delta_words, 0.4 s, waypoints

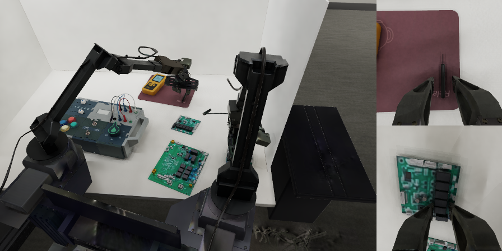R 172 791 592, 6 100 0, -9 0 -100, 23. L -22 781 968, 11 91 40, 96 1 -28, 31. Camera 819, 0 72 69, 100 0 0

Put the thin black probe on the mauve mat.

R down 11 away 2 tipaway 0 close 18 L right 0 close 1
